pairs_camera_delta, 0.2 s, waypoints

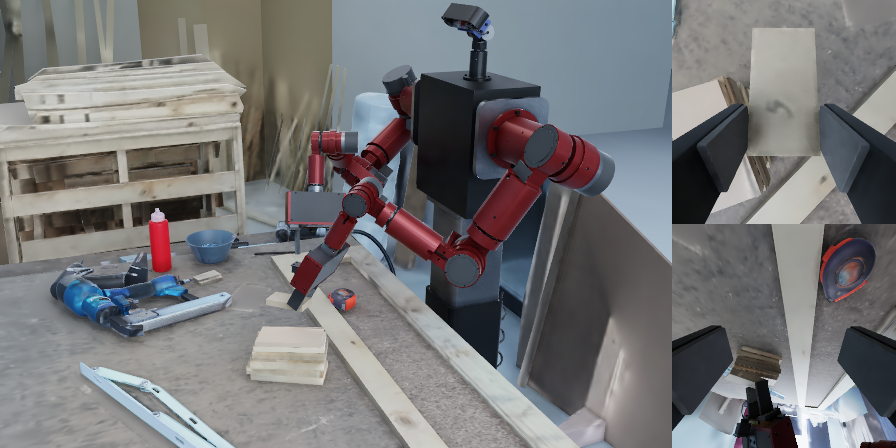R -53 65 1927, -1 100 -6, 97 2 23, 78. L -80 168 1724, -45 76 47, 42 -28 86, 48. Camera 893, 0 -94 -34

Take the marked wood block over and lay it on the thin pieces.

R: position x=+0 y=+0 z=+0 rotation rx=-0.1 ry=+0.0 rz=+0.0 | L: position x=+7 y=+26 z=-59 rotation rx=+1.5 ry=-15.6 rz=-5.2 grip=-7
